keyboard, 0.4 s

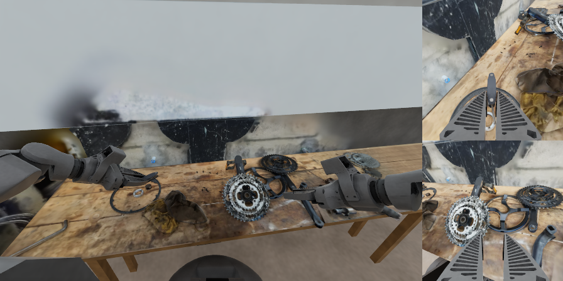R 282 462 423, -41 69 60, 89 14 44, 44. L -278 485 520, 46 69 56, 64 19 -75, 19. Base. Camera 570, 0 50 86, 100 0 0

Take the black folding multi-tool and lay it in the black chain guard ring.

R> d27 f3 w6 k6 e6 l3 L> a39 f13 w6 k2 q8 l3 x13
